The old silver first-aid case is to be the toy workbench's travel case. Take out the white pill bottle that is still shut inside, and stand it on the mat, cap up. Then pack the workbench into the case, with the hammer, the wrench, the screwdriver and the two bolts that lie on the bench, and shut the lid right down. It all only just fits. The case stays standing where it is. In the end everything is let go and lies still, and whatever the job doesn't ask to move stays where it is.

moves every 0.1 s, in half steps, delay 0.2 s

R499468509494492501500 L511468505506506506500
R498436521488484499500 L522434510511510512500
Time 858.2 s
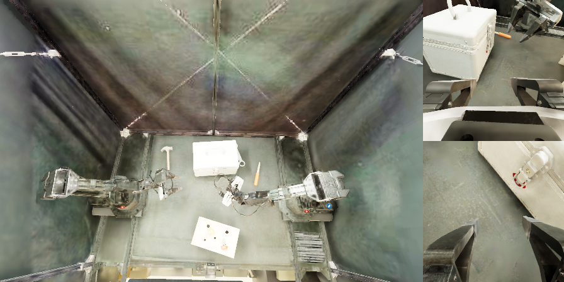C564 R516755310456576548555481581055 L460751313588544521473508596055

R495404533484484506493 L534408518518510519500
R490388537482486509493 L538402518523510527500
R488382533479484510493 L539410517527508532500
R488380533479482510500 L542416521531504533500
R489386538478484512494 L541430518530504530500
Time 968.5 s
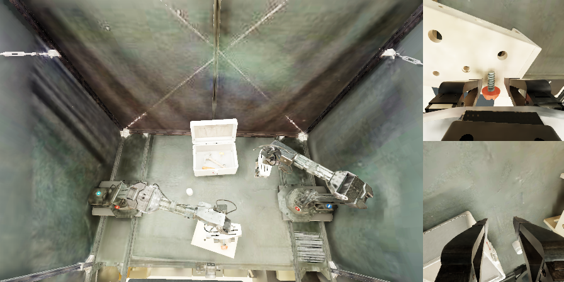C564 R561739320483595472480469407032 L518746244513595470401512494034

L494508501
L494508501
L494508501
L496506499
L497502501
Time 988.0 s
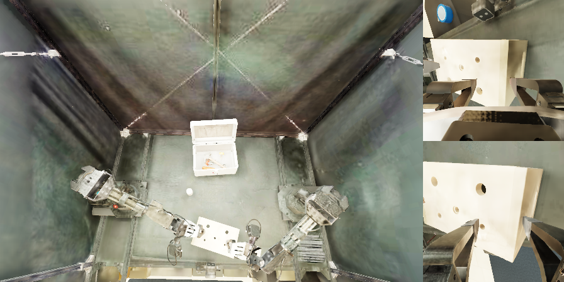C564 R526750243458585531587548486056 L488749254548586485583449477054

R467398521498504513500 L527396499496500485500
R467412521498502513500 L528410497496500485500
R467434521496502514500 L528434497496502485500
R466452518496504514500 L528452497497502486500
R465458520498504513500 L528456497497500486500
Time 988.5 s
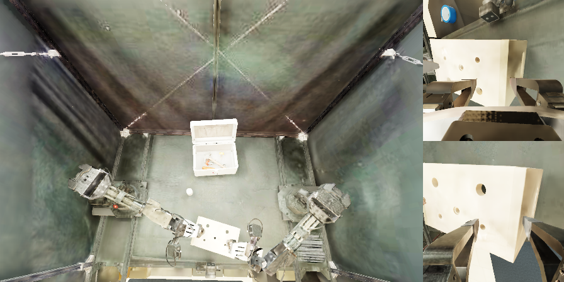C564 R526742243458585532587548486056 L487742254548586485583450477054

R465456520498504513500 L527456499496500485500
R465458520498504513500 L528456497496500485500
R465460520498502513500 L528458497496500485500
R465460520498502513500 L528458497497500486500
R465460520498502513500 L528458497496500485500
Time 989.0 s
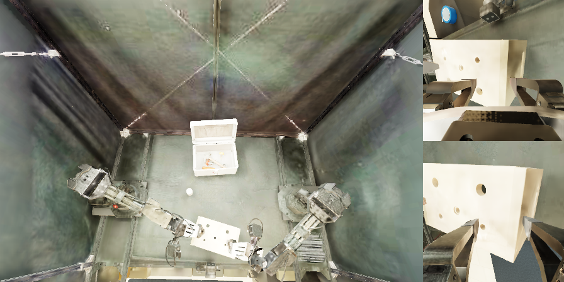C564 R526741243458585532587548486056 L487741254548586485583450477054

R472456546499500512500 L526450519496498488500
R476450573501496510500 L522444543498496489500
R479444597501496510500 L523434566498492489500
R479440604501496510500 L523430573498492489500
R481440600501496510500 L522428572498492489500
R482440599501496510500 L522430572498492489500
R483440597499494512500 L522430572498492489500
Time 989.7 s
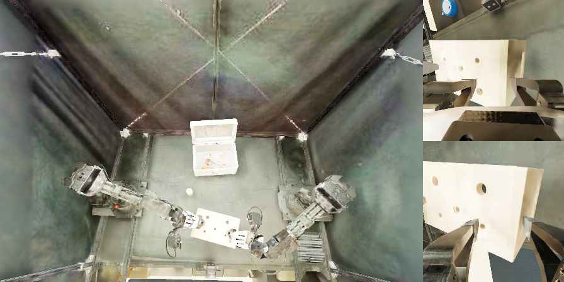C564 R526736255457585530587548490056 L487736265548587487584450479054

R483442597499494512500 L522430572498492489500
R483452565499496512500 L521442548498494489500
R483452565501496510500 L520442545498496489500
R485450569501492510500 L520440552498496489500
R487444585501492510500 L519434568499494490500
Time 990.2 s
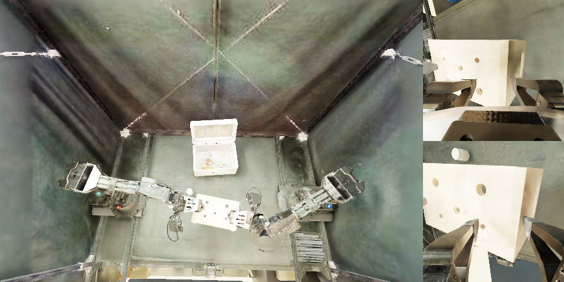C564 R526729271455585527588548494056 L487729279548587490586451484054

R485454562501496510500 L522442550499494490500
R484452557499496512500 L520444545499494490500
R481444557499492512500 L518442548499496490500
R478434572500492514500 L517438562499494490500
R479430578500492514500 L519440568498494492500
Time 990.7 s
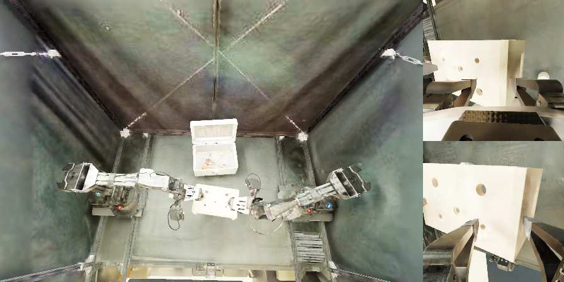C564 R526724284455585525588547498056 L487723290547588492587452487054

R479428578499492516500 L519444568498494492500
R479430570500492514500 L520450564499494494500
R478434569500490514500 L520454564499494494500
R477438571498490513500 L519454565499496494500
R477440564500490514500 L519456558500496493500
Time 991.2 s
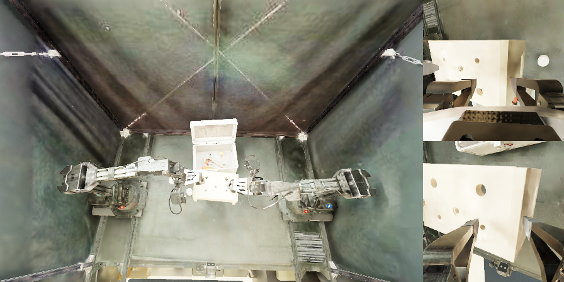C564 R527717302454586523588547503056 L487716305547588495588453492054

R476446565500490514500 L519458561500496493500
R473454566499488512500 L520462564500496493500
R471458565499490512500 L519466561500496493500
R473462566499490512500 L521470562498496492500
R472466568499488512500 L523472563498496492500
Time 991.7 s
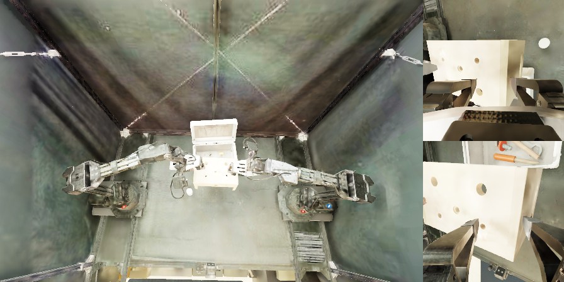C564 R527712319453586519588547508056 L487711320546589497589454497054

R469466568501488513500 L523474566498496492500
R468470565501488513500 L524478564499496490500
R466472554500486514500 L525480555499498490500
R465472542500488514500 L525482546501498491500
R466472530500490514500 L525482534501500491500
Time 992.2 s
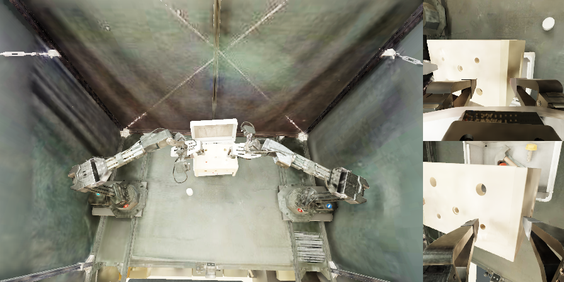C564 R527711337452586517588546512056 L486710336546589500589454502054

R463470512500490514500 L525480517499502490500
R463470504501490513500 L526482512499502490500
R463468502501490513500 L525480509499504490500
R461468501501490513500 L525480509501504491500
R462470496501490513500 L526480505501504491500
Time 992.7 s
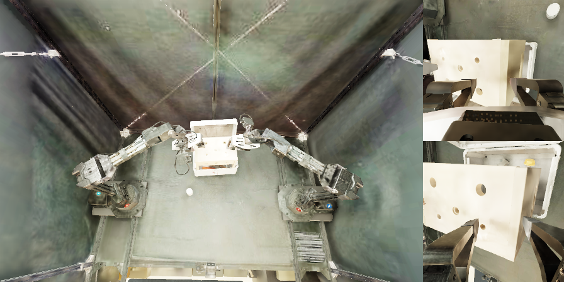C564 R527712347452586515587547514056 L486711345546589501589454505054

R461468493500490514500 L527480503499504490500
R461468493500490514500 L527480503499504490500
R461466493502490516500 L527478503499504490500
R460466488503490514500 L526478498501504491500
R460466481503490514500 L527478492501504491500
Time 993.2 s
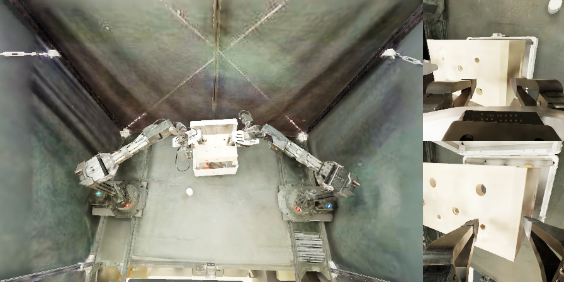C564 R526712351451586514587547515056 L486711349545589502589455507054

R461466476501490513500 L527478489501506491500
R462466474501490513500 L527480489501506491500
R462466474503490514500 L525480488501506491500
R460468473502490516500 L525480488499506490500
R460466473502490516500 L525480488499506490500
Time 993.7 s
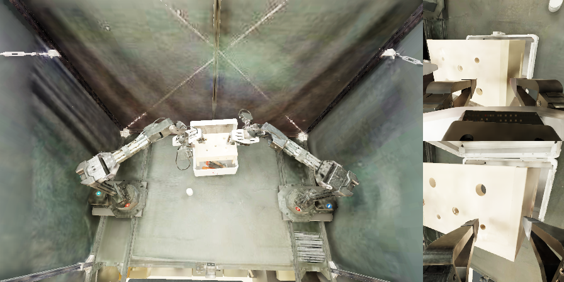C564 R527712352452586514587546515056 L487711350545589502589455507054

R460466473503492514500 L526480486501506491500
R460466473503492514500 L526480486501506491500
R462466474503492514500 L526480486501506491500
R461476472501492513500 L523492487501504491500
R459486468499492512500 L519504489500504493500
R459514468501492510500 L521530487500504493500
R457540464501490510500 L522548488500504493500
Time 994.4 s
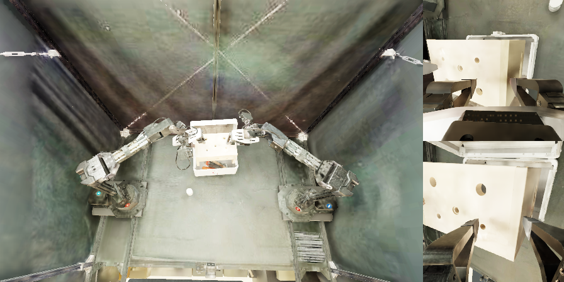C564 R527712353451586514587547516056 L486712350545589502589455507054

R456556461500490507500 L522560486500504493500
R456560461500490507500 L523562487500504493500
R457560464502490508500 L523566487500504493500
R457558467502490508500 L526564486498504492500
R457530467502490508500 L527536484498504492500
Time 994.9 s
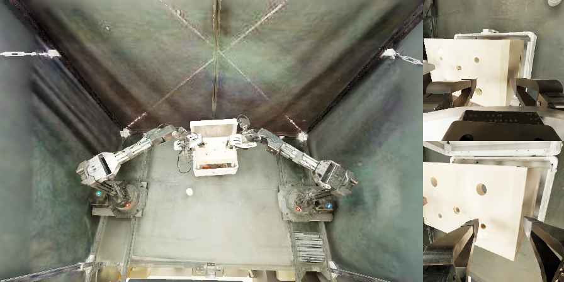C564 R526725352453587514588545515056 L486726350544590502589456507054

R457524467502490508500 L526530486500504493500
R457522467503490509500 L526530486501504491500
R457524467502492511500 L526532486501504491500
R457514467502492511500 L527518484501504491500
R458506469502492511500 L526512486500504493500
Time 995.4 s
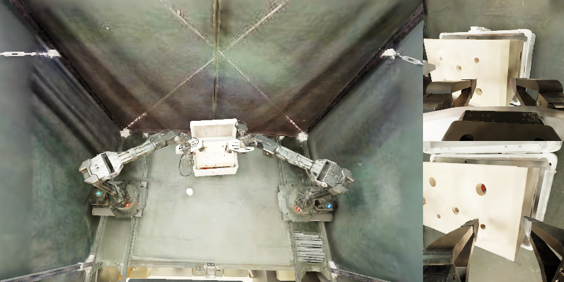C564 R526738352454588514589544515056 L486738350544590502589456506054

R459504468501490510500 L527508484500504493500
R458500469502490511500 L527508484499504490500
R458498469502492511500 L529504486501504491500
R458496472502492511500 L527502484501504491500
R458494469502492511500 L526502486500504493500
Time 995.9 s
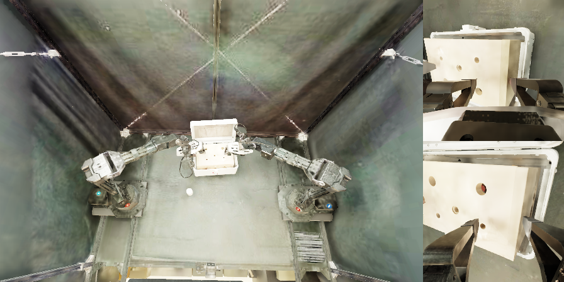C564 R526744352454588514588544515056 L486744350544590502589456506054

R457494471502492511500 L527502484500504493500
R457490471503492509500 L529496486501504491500
R457484471503490509500 L529490486501504491500
R458480469503490509500 L527488484501504491500
R458478469502490511500 L527486484501504491500
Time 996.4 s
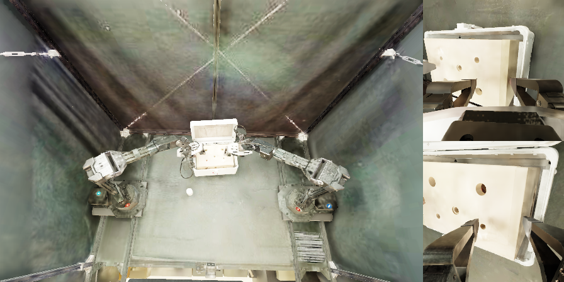C564 R526747352454588514589544515056 L486747351544590502589456507054

R458478469502490511500 L529484486501504491500
R458478469502492511500 L527484484501504491500
R458478469502492511500 L527484484501504491500
R458476469502492511500 L527484484500504493500
R458476469502492511500 L527484484500504493500
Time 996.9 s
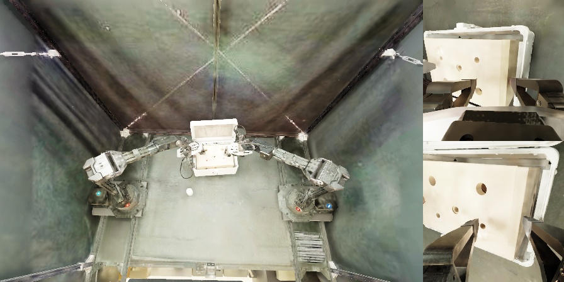C564 R526747352454588514589544516056 L486747351544590502589456507054

R473482479502494508500 L518486488502504494500
R487488487501496503500 L507488493501502496500
R494490494501498503500 L502488497501502498500
R503490499502500501500 L495492497500500500500
R507476500 L489476498
R512460501 L485462497
R518432502 L479440498500496500500
R523412506 L476424501500492500500
R538416494503500507500 L484422509499484497500
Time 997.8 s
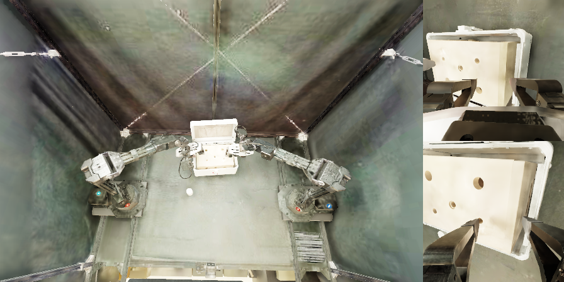C564 R528746351456589512589542516055 L484744350544590502590456507053

R549430480504502508500 L494430513498476496500
R556444470504502505500 L497442515498472496500
R559456462 L501444513499472497500
R561464459 L503444514499472497500
R563468460 L508442513499474497500
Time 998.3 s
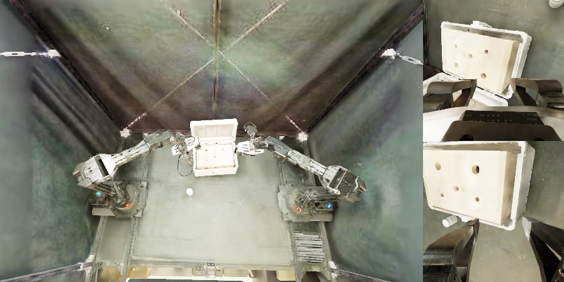C564 R539733347455588513589543515055 L481732351543590507587457524053

R563470460 L508436513498470499500
R563472460 L510428514497464498500
R538480475 L509426516497460498500
R515488488 L511428517497460498500
R499496497 L511430519496460499500
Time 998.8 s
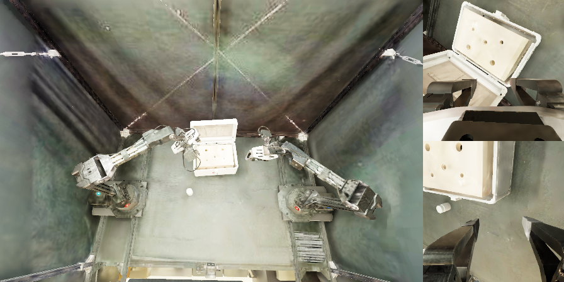C564 R553728338455588514589543515055 L481720355540590516577458548053

L512432522496458499500
R497496501 L511436527496458499500
R497496501 L512438529497460501500
R497496501 L513448542497460501500
R497498501 L515456549496458499500
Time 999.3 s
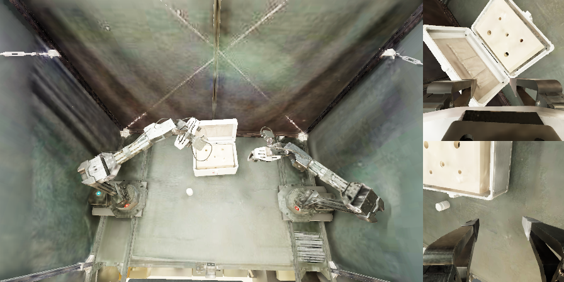C564 R554727337455588514589543515055 L483706360533591525554460574053

L517476557496456499500
L515490563496456499500
L513508567496456499500
L509516566497456498500
L507522558498458499500
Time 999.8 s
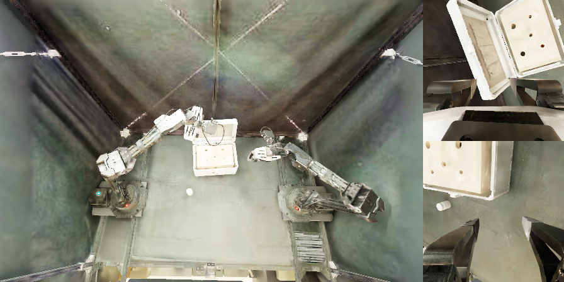C564 R554727337455588514589543515055 L487701370523592531527464589053

L507522548498464499500
L505518539498472499500
L502506526500484500500
L499502519501490498500
L500506514501494498500
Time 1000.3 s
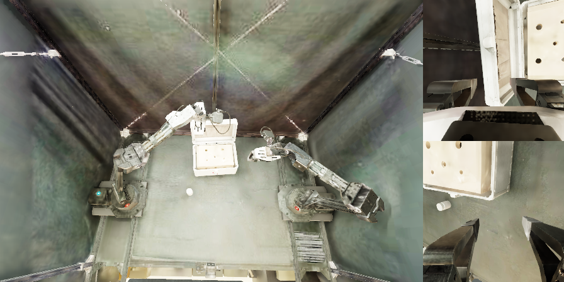C564 R554727337454588514589543515055 L489708380514593533501467594053

L500508514
L499508516503496499500
L497512515
L498512513500496500500
L498512513
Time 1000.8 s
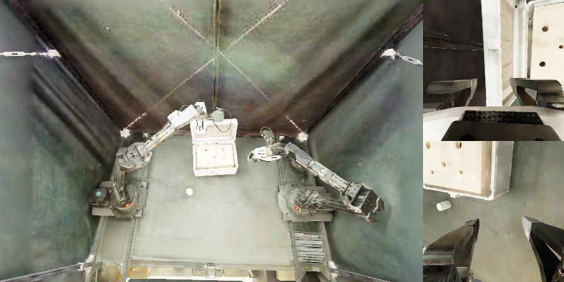C564 R554727337454588514589543515055 L490711382513593533497467594053

L497508512500496500500
L496502509
L497500505
L495496504
L497494505
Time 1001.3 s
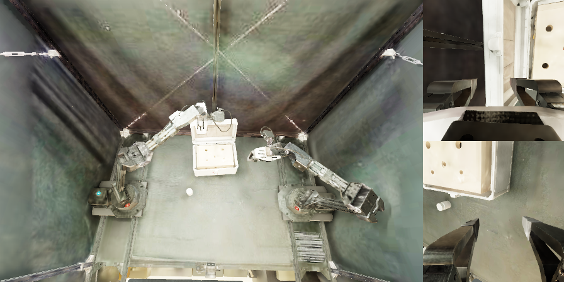C564 R554727337454588514589543515055 L490713383512594533496467594053

L497494505
L496496502
L499496502
L499494502
L498496499
L500496500
hold
L500496500
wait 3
L500496500
hold
L503512507
L504528512
L506540513503500499500
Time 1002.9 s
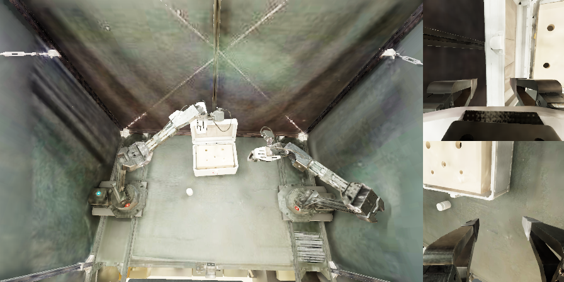C564 R554727337454588514589543515055 L490713384512593533495467594053

L505544511
L504520483506498502500
L503494459510498499500
L505478438514500500500
L512478428516504501500
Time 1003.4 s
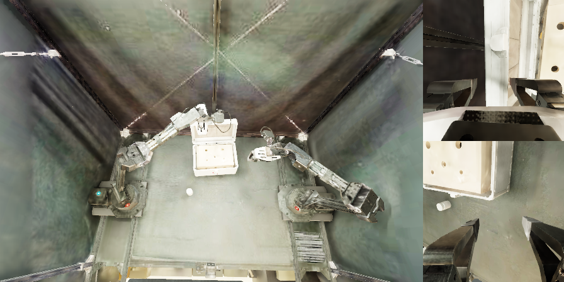C564 R554727337454588514589543515055 L490719386512592536494464593053

L510486427516504501500
L511492423516504501500
L511498423518502502500
L511506423519504503500
L511510423519504503500
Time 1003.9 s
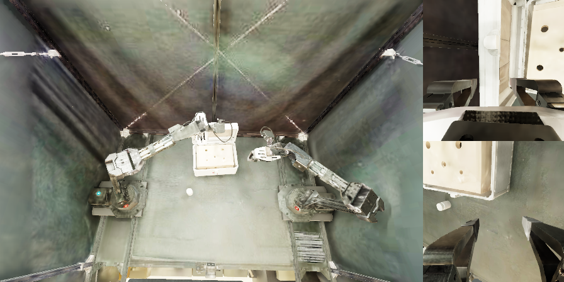C564 R554727337454588514589543515055 L491715373512587548493452588053

L509516422521504504500
L509526417526504505500
L509534415528504504500
L508544419532502507500
L507550425534502506500
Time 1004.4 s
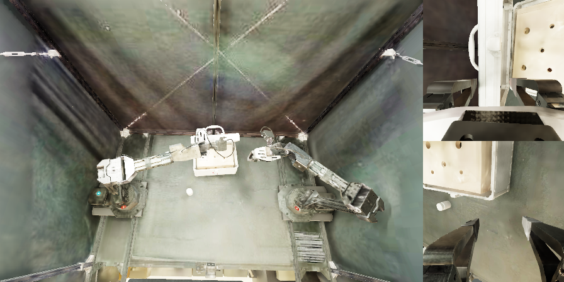C564 R554727337454588514589543515055 L492716359511579561493440580053

L503536449526502505500
L503548456527504506500
L501564460533500508500
L501558467529500510500
L501554467529502510500
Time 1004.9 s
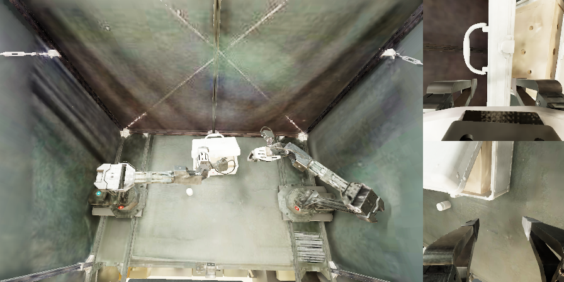C564 R554727337454588514589543515055 L494723345511565576493425565053

L499550473529502507500
L499552476529502507500
L498542482522502507500
L499536483521502509500
L499530487520500506500
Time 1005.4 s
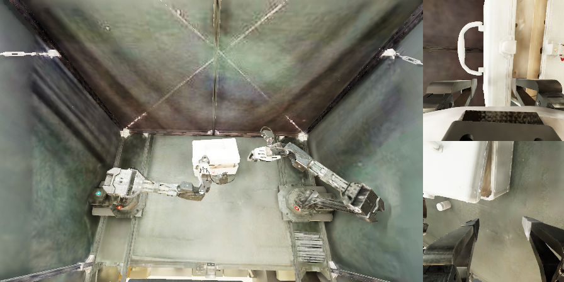C564 R554727337454588514589543515055 L495733338510547588495412548053

L499530487518500505500
L498526489516502506500
L498526489516502506500
L498524489516502506500
L498524489516502506500
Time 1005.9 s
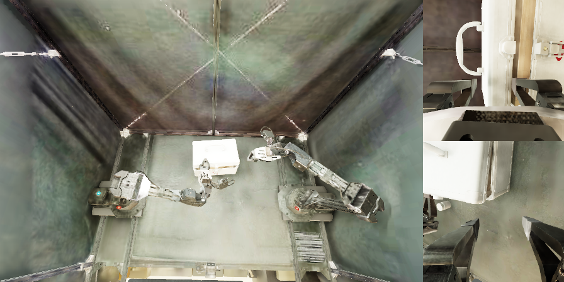C564 R554727337454588514589543515055 L495738336509539592496408539053

L498520489512502503500
L498516492509500504500
L498512492507500504500
L497510493
L499506494
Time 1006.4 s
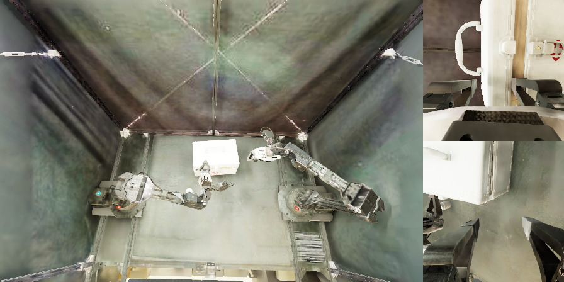C564 R554727337454588514589543515055 L495741335509532594497405533053

L499506494
L499506494
L499504494
L499504497
hold
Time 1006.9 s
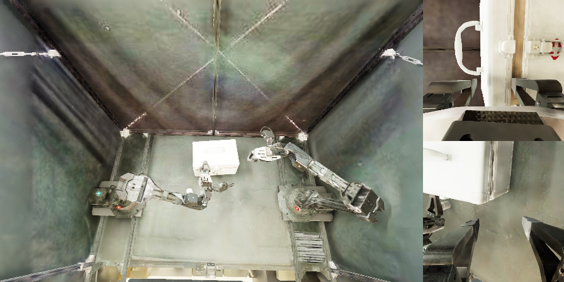C564 R554727337454588514589543515055 L495741335508531595498405531053

hold
L501500484
L500502471
L502482446
L506464430
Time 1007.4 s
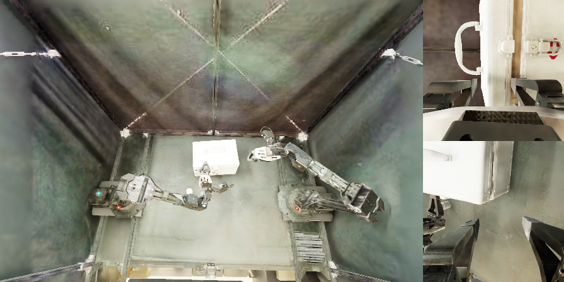C564 R554727337454588514589543515055 L495742333508530595499405530053

L508442419
L507426421
L504442450
L502464479496500495500
L501482498
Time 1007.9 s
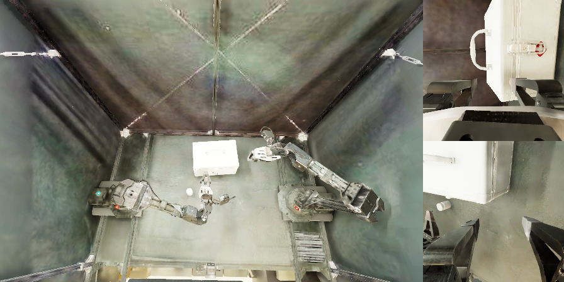C564 R554727337454588514589543515055 L496734318509529595501404529053

L501484506
L501486506
L501486506
L501488506
L501494506
